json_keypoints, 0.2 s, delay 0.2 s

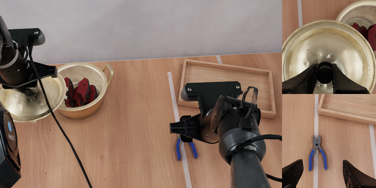R 227 -178 103, 44 2 -90, -1 -100 -3, 66. L 343 217 138, 25 -1 -97, 1 -100 2, 24. Camera -133 -22 713, 61 -3 -79, -5 -100 0
{"right": {"points": [174.0, -179.7, 210.5, 227.3, -134.7, 103.9, 226.4, -220.4, 101.7]}, "left": {"points": [313.1, 218.8, 254.5, 343.5, 195.2, 138.7, 343.0, 239.1, 137.9]}}

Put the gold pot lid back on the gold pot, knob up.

{"right": {"points": [174.1, -179.7, 210.5, 227.5, -134.6, 103.9, 226.5, -220.4, 101.7]}, "left": {"points": [345.5, 167.8, 256.8, 375.9, 147.2, 141.1, 377.1, 184.1, 140.7]}}
